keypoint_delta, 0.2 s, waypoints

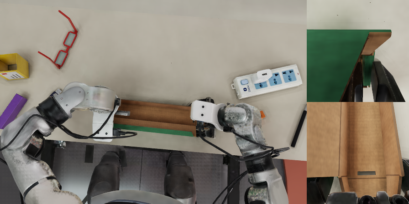R 100 840 116, -68 73 6, 11 2 99, 65. L -115 827 141, 2 100 6, -99 1 11, 9. Camera 852, 0 98 19, 100 0 0

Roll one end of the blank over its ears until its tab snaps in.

R500500500500501498502500507 L500500500509500499492500501
